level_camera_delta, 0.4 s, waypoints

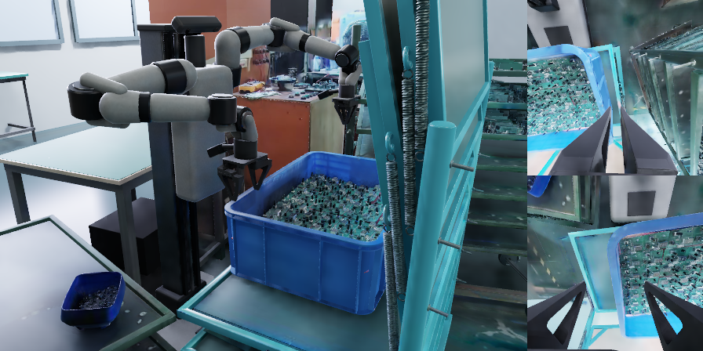R -45 403 993, -1 100 -1, 58 1 81, 89. L 299 353 1542, 3 100 2, 62 -3 79, 14. Camera 666, 0 34 94, 100 0 0

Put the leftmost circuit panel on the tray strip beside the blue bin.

R625524583552515495500 L500500500500500500499
